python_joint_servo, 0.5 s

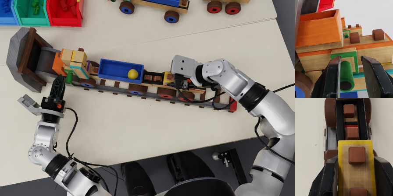R joints -80 -55 67 14 58 33 41, 354 -47 102, 23 67 -71, 94 -33 -1, 31. L joints -39 32 48 37 -81 64 -5, 401 268 122, 95 -32 -3, -2 -15 99, 20. Camera 138 62 822, 23 -4 -97, -17 -98 0
right.servo_j([-1.402, -0.963, 1.175, 0.246, 1.013, 0.583, 0.723])
right.gripper.move(0.031)
left.servo_j([-0.688, 0.563, 0.829, 0.648, -1.407, 1.122, -0.079])
left.gripper.move(0.020)

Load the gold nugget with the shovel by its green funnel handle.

right.servo_j([-1.396, -0.954, 1.171, 0.239, 1.019, 0.582, 0.703])
right.gripper.move(0.000)
left.servo_j([-0.711, 0.446, 0.971, 0.679, -1.618, 1.177, 0.189])
left.gripper.move(0.019)
